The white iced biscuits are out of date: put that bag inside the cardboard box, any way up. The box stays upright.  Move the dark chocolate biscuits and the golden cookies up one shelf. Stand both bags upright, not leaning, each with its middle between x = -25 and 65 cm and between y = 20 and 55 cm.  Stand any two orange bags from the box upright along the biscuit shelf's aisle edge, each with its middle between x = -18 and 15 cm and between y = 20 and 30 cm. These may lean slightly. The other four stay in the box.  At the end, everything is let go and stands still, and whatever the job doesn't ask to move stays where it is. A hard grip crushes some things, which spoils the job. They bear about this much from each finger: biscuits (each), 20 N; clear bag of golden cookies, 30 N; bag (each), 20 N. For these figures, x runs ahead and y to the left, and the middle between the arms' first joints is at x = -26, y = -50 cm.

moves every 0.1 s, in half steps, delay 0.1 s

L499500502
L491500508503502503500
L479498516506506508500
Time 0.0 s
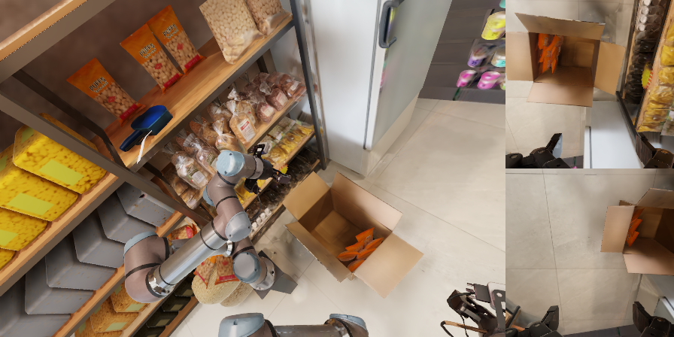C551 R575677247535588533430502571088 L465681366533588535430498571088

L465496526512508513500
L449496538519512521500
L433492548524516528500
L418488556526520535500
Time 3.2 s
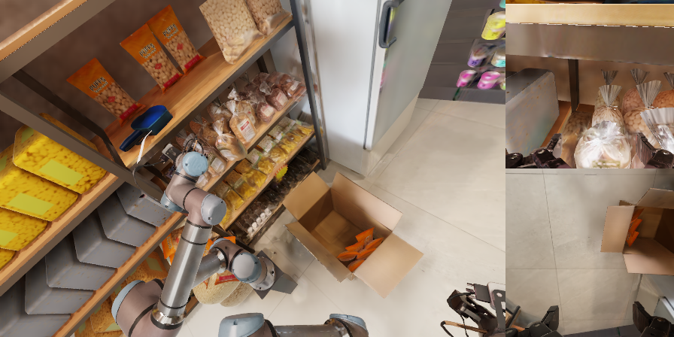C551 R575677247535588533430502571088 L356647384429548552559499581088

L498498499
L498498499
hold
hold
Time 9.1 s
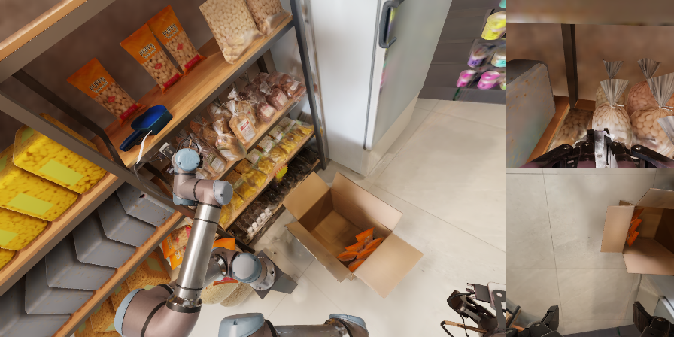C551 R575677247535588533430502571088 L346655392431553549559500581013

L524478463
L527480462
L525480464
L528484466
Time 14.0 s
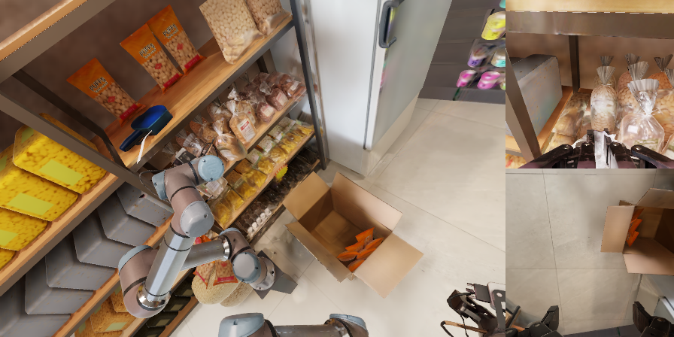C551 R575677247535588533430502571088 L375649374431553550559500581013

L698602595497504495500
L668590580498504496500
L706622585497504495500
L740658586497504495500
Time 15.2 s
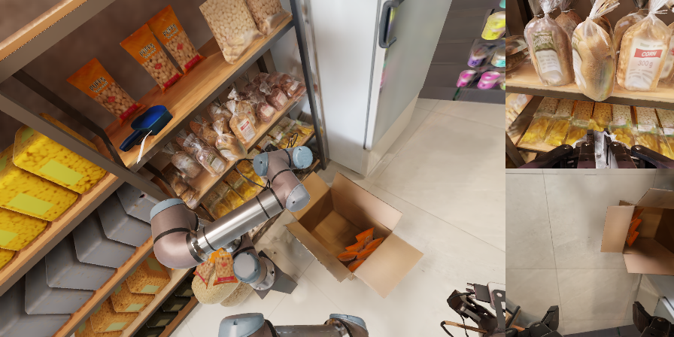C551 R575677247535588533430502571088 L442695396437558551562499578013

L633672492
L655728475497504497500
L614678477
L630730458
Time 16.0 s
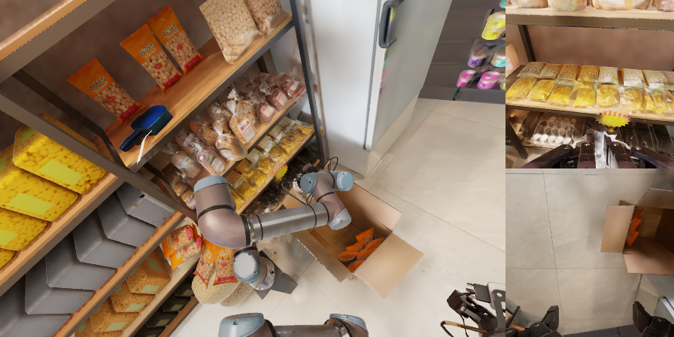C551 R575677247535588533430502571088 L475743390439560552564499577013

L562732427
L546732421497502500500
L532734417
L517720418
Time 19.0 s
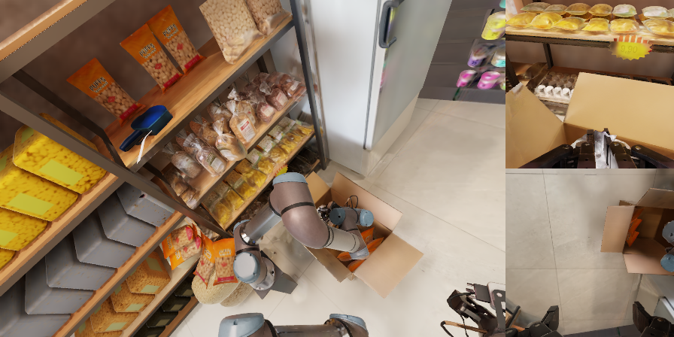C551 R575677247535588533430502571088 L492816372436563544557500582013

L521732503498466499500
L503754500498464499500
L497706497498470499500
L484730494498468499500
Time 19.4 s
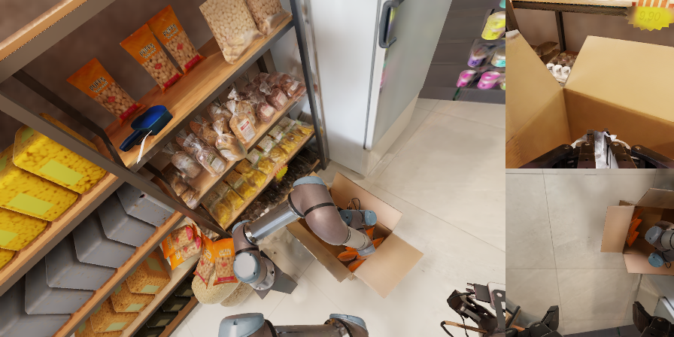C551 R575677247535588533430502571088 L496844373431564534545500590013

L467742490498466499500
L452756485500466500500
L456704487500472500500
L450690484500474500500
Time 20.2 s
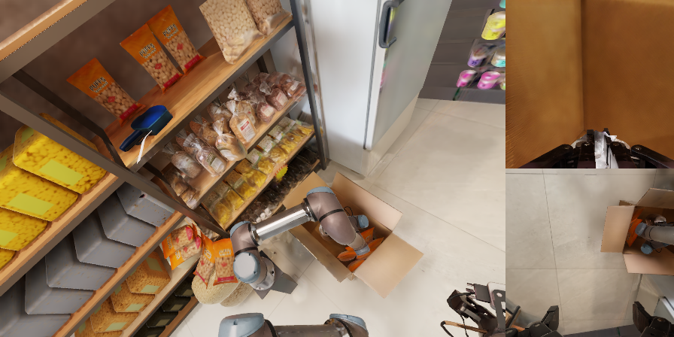C551 R575677247535588533430502571088 L489892371426564518523500597013

L484530494
L490516497
L493508496
L494506498
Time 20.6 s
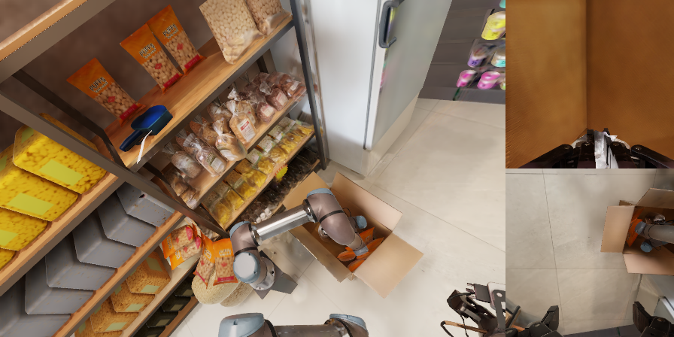C551 R575677247535588533430502571088 L487897370425564516521500598013

L495504496
L497502497
hold
hold
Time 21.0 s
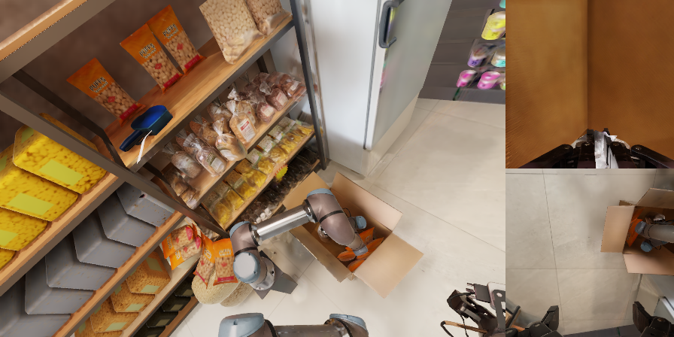C551 R575677247535588533430502571088 L486897370425564515520500598013

L500498500500500500540
L502498501500500500540
L502498501500500500540
L502498501500500500540
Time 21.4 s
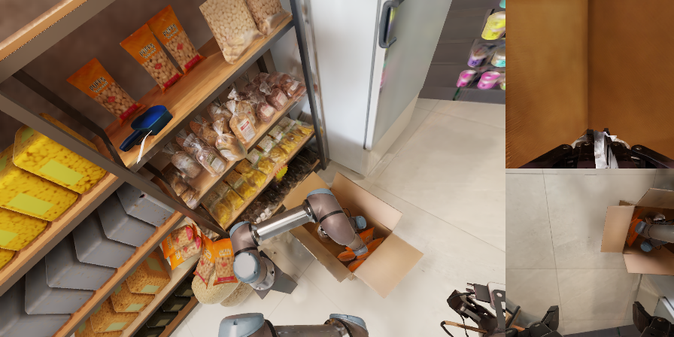C551 R575677247535588533430502571088 L486897370425564515520500598021

L502500501501500498540
L502500501501500498528
L502500501501500498519
L502500501501500498518
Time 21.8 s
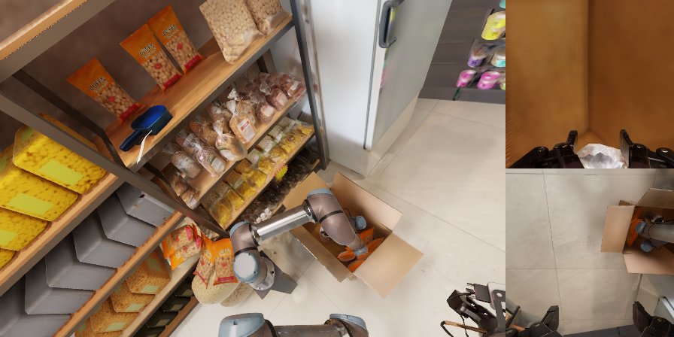C551 R575677247535588533430502571088 L486897370425564515520500598061

L502500501
hold
hold
hold
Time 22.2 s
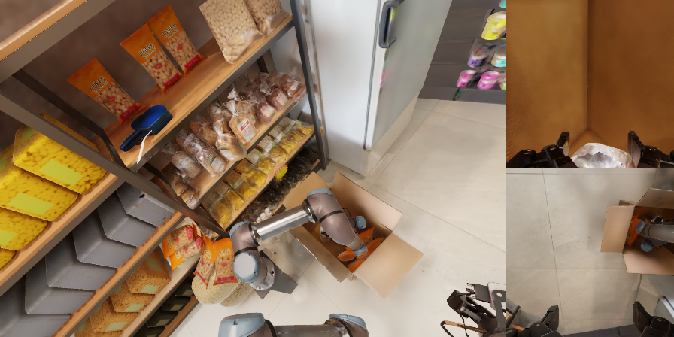C551 R575677247535588533430502571088 L486897370425564516520500598072

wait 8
L506490502498504499500
L518466513495510496500
L536426525494522492500
L556376542489534488500
L568328555487548484500
L572282567486560483500
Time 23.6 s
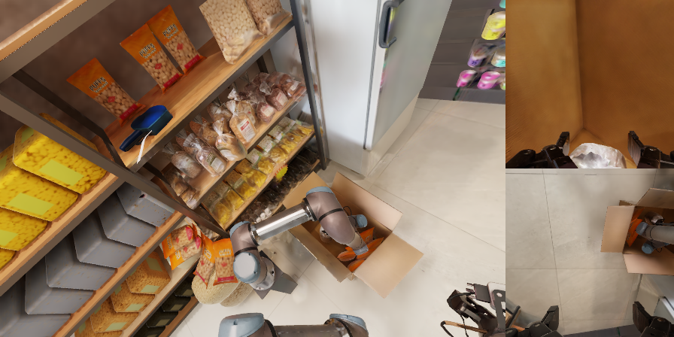C551 R575677247535588533430502571088 L490890372428567519528502596072

L568244571487570481500
L550292556490556487500
L536274554493560486500
L520260551496564489500
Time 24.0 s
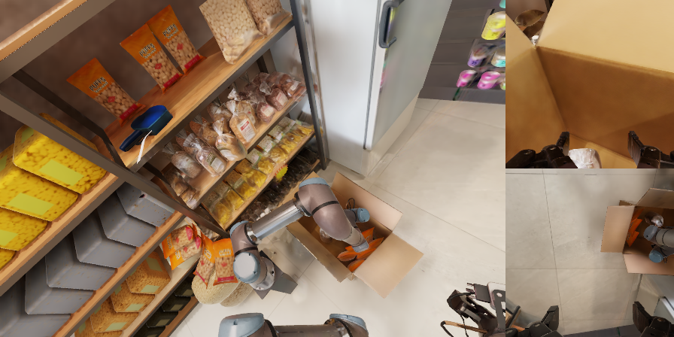C551 R575677247535588533430502571088 L498863380440573532551504586072

L503238549498570490500
L496290539501556493500
L481290534504556495500
L470302529504552498500
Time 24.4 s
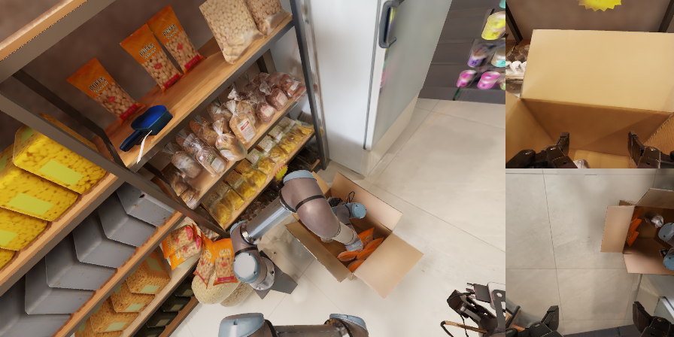C551 R575677247535588533430502571088 L500835386453576545572503570072

L461308524506550500500
L458330519507544501500
L463368513507534501500
L472414508504522501500
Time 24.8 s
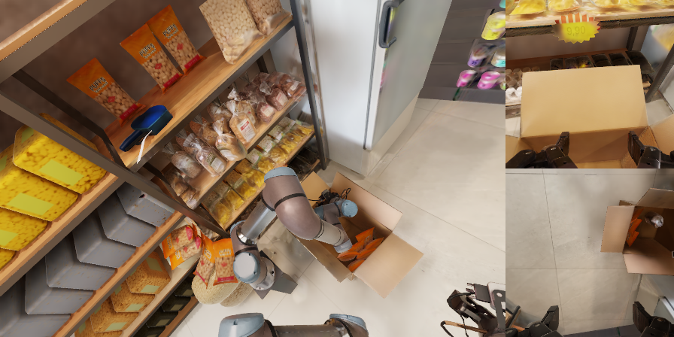C551 R575677247535588533430502571088 L496813389464575555584501554072

L483450504503514500500
L490474502503508500500
L496488502
L497494500
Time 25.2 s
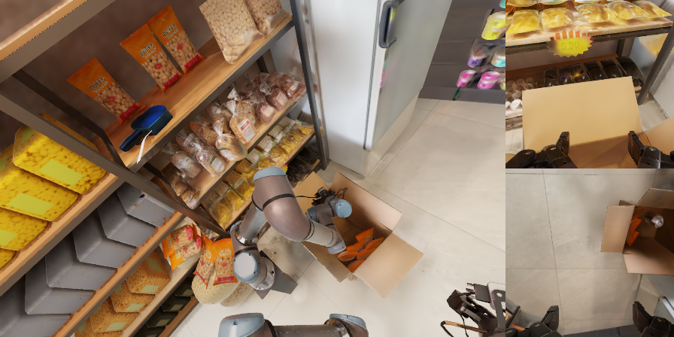C551 R575677247535588533430502571088 L494805390468574559588500547072

hold
hold
L502494504
L504482514501502498500
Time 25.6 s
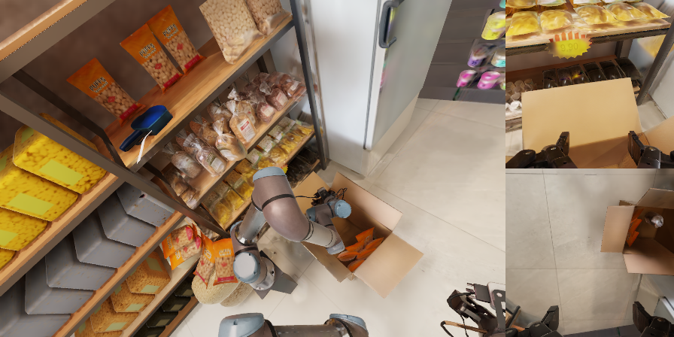C551 R575677247535588533430502571088 L493804390469574560589500547072

L509462529504508498500
L514436549510512498500
L517406570517518496500
L516374587524522497500
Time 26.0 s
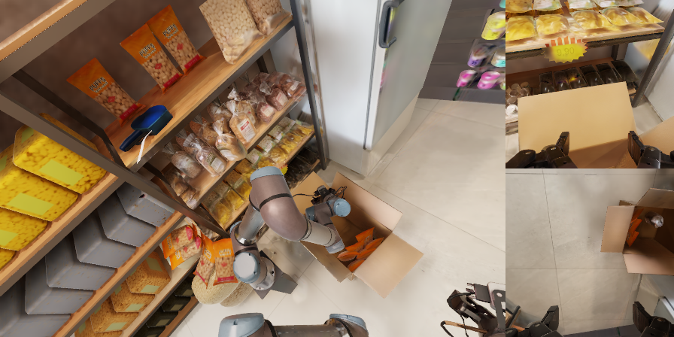C551 R575677247535588533430502571088 L494800393471573562590498544072

L510342603528524498500
L498310614535524499500
L482278624541522504500
L479322595534516503500
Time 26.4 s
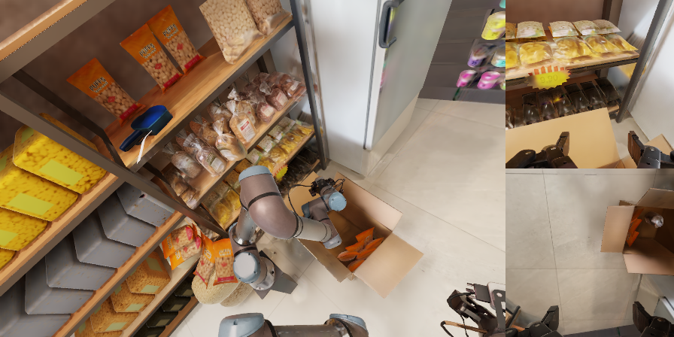C551 R575677247535588533430502571088 L496782405479566572594493534072

L461302595537514505500
L437280593542510509500
L408244595548506515500
L418292575539502512500
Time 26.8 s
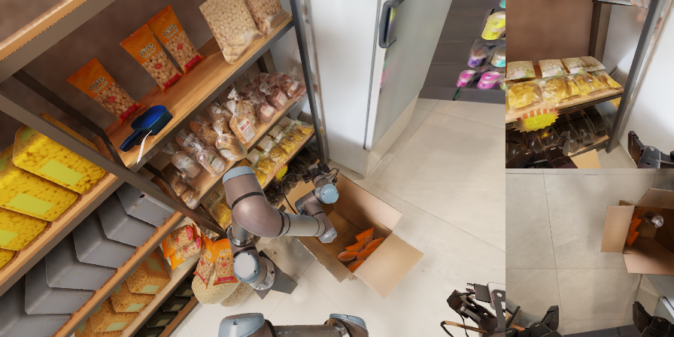C551 R575677247535588533430502571088 L492758417483553583596490526072

L391272567542496515500
L361260555543488518500
L383308539535490514500
L352290529537482518500
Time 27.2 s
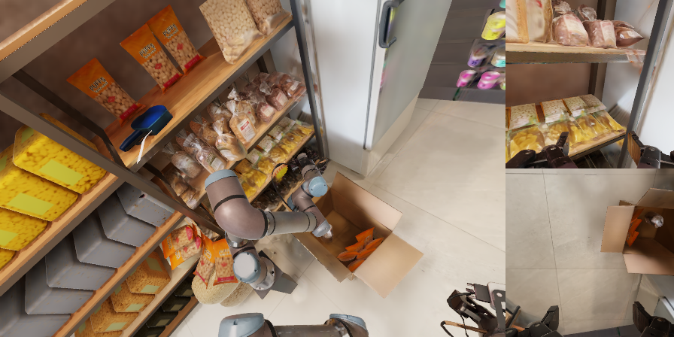C551 R575677247535588533430502571088 L480730426480535591597491525072

L324280513537476521500
L353326506528478516500
L322314490530472517500
L298314472528464519500
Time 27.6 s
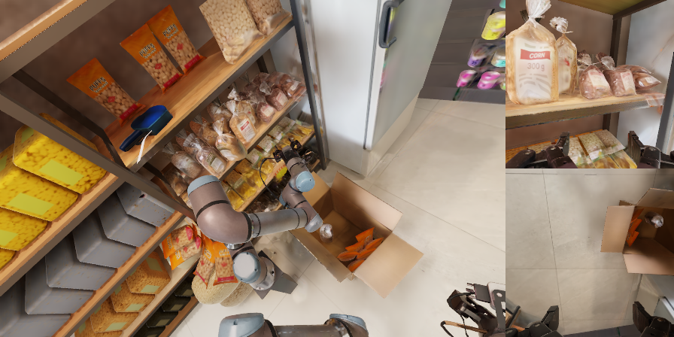C551 R575677247535588533430502571088 L462705428471519594595494531072

L335354472521470515500
L309352456521464515500
L295358439517458514500
L335392447512466510500
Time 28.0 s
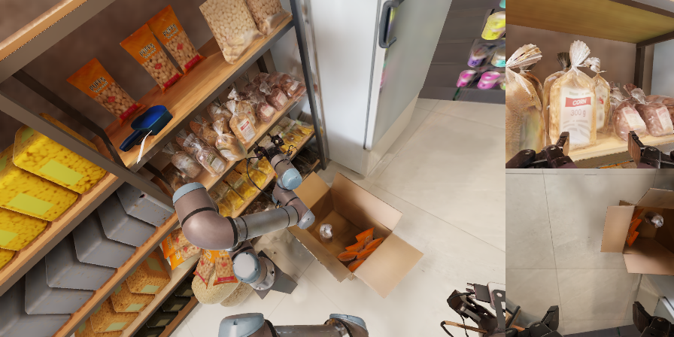C551 R575677247535588533430502571088 L440685425457507590590497543072

L320394431509462511500
L316404420508460509500
L305410408504456508500
L307422399502456507500
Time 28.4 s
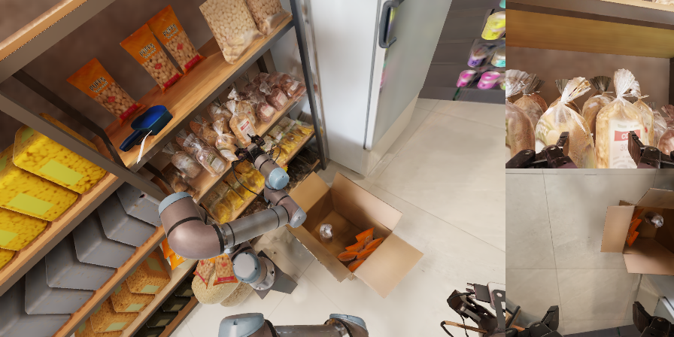C551 R575677247535588533430502571088 L418671417443501582582498557072

L320438400499458504500
L345456408497464500500
L377470422497470500500
L412480443498478499500
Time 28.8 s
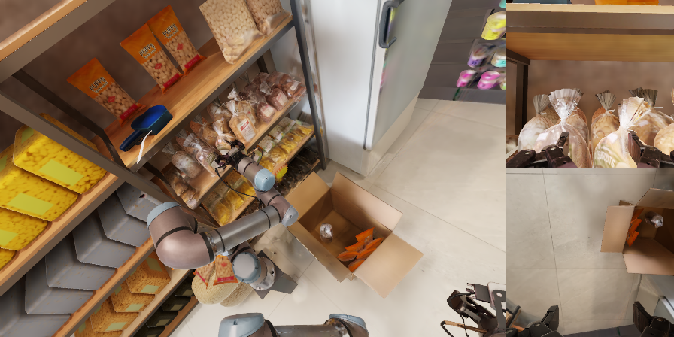C551 R575677247535588533430502571088 L396663405430499571571500570072

L445488463498486499500
L470494480498492499500
L485498490
L494498498
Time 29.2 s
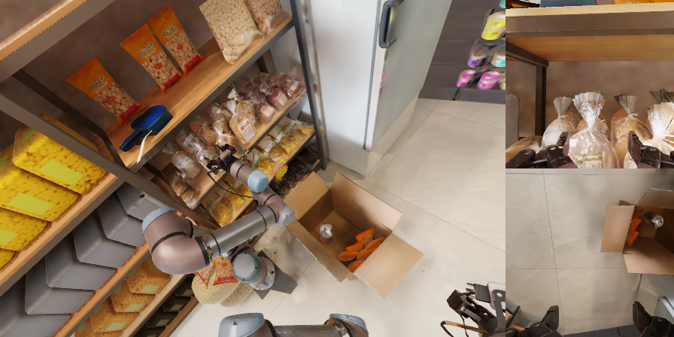C551 R575677247535588533430502571088 L388661400425500566566500575072

hold
hold
hold
hold
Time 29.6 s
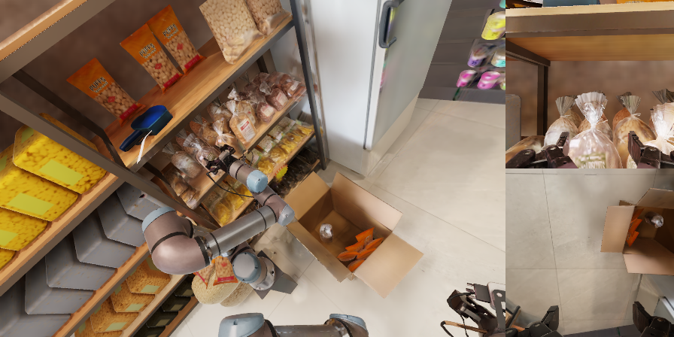C551 R575677247535588533430502571088 L387661399425500566566500575072

hold
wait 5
L491502508
L466502534
L429502565
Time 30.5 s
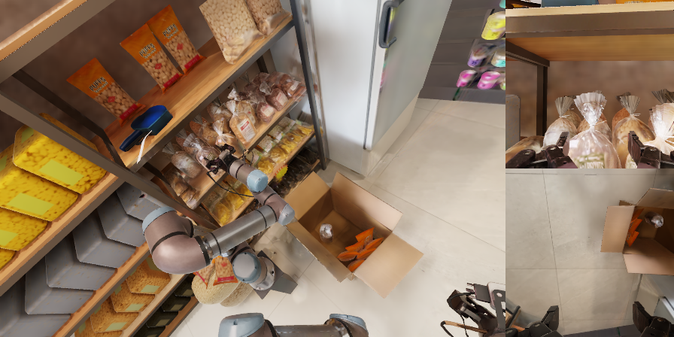C551 R575677247535588533430502571088 L387661400425500566566500575072

L395498592
L373496600
L381496588
L411494561
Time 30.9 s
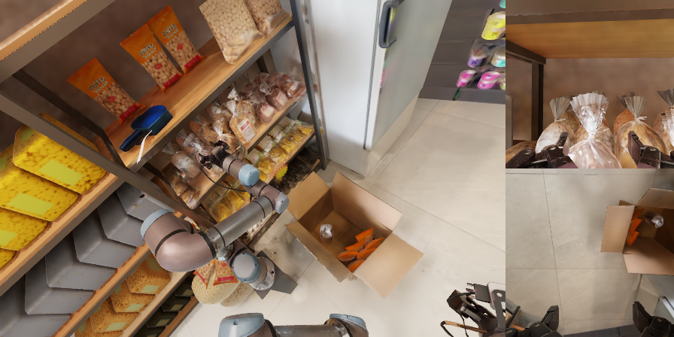C551 R575677247535588533430502571088 L377661409425501566566500575072

L442496537
L469496518
L485498508
L493498505
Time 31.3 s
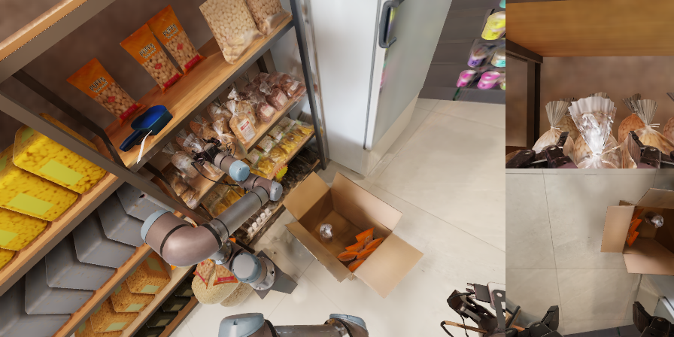C551 R575677247535588533430502571088 L368660415425500566566500575072

L496500502
hold
hold
hold
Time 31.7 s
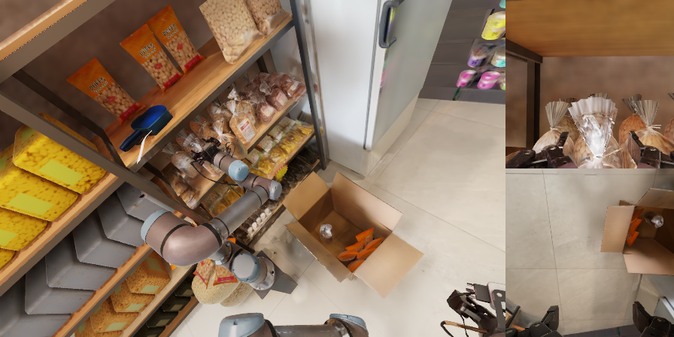C551 R575677247535588533430502571088 L367660416425500566566500575072

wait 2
L501500498500500500460
L501500498500500500460
L501500498500500500460
hold
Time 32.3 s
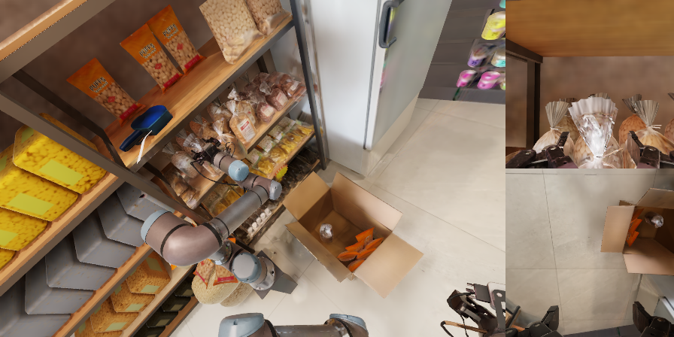C551 R575677247535588533430502571088 L367660416425500566566500575064

L500500500500500500460
L500500500500500500472
L500500500500500500481
L500500500500500500481
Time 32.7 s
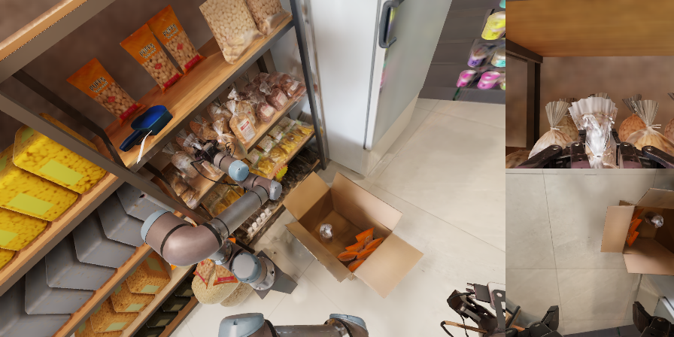C551 R575677247535588533430502571088 L368660415425500566566500575024

hold
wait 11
L506494492
L523482467
L545466428498498499500
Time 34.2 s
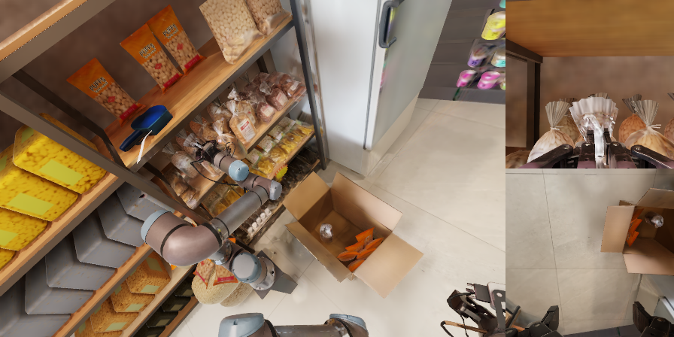C551 R575677247535588533430502571088 L368660415425500566566500575013

L560452386
L566442349498496499500
L557440325
L539444318500494500500
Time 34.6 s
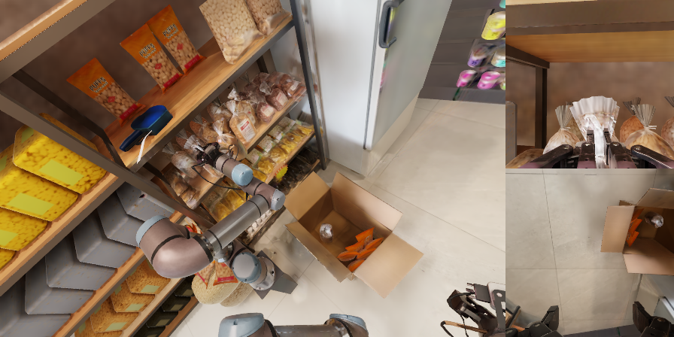C551 R575677247535588533430502571088 L375655404424501565565500576013

L519454330
L502466355
L494478393502496501500
L491488430
